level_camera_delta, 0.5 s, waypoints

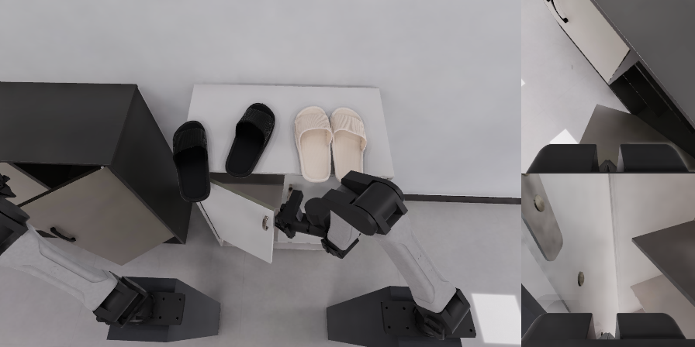R 24 908 296, -86 38 33, 39 8 92, 0. L -669 722 315, -25 93 28, 67 -4 74, 0. Camera 736, -1 89 46, 100 1 0

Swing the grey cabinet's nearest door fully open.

R468522446472501504500 L506556506484494487500
